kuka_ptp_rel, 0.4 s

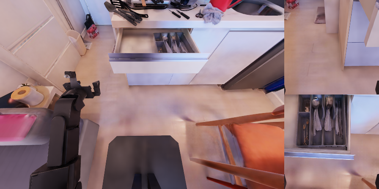R joints -114 49 85 -96 -87 -44 85, 628 -277 285, 58 3 -82, 5 -100 0, 99. L joints -9 -12 11 116 15 -4 -40, 513 300 -103, 93 2 -37, 1 -100 -1, 99. Torso joints 140. Base. Camera 217 25 282, 50 -2 -86, -1 -100 1

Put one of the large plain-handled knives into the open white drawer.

R: PTP_REL {A1 0.00, A2 0.00, A3 0.02, A4 0.00, A5 -0.08, A6 0.00, A7 -0.05}
L: PTP_REL {A1 -0.07, A2 0.00, A3 0.01, A4 0.02, A5 0.01, A6 0.00, A7 0.00}
SET_base({forward 13.1, left 2.1, turn_left 0.09})
